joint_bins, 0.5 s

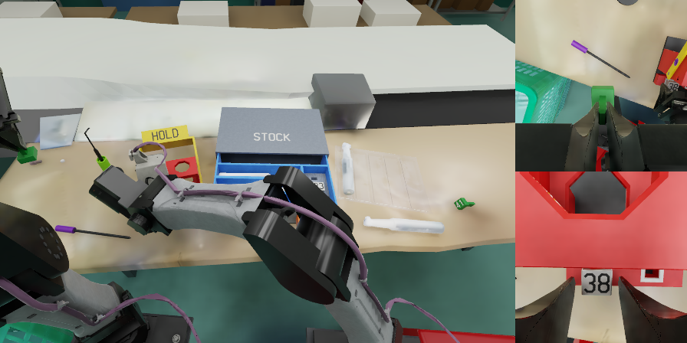R joints 69 125 96 -30 31 40, 244 222 59, 64 23 -74, 35 -94 1, 42. L joints 40 85 110 -86 4 10, 220 405 310, 42 25 -87, 49 -87 -2, 7. Camera -69 -6 628, 64 3 -77, 7 -100 2

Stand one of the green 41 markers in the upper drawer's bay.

129 101 123 123 123 128 126 106 134 121 143 156 95 0
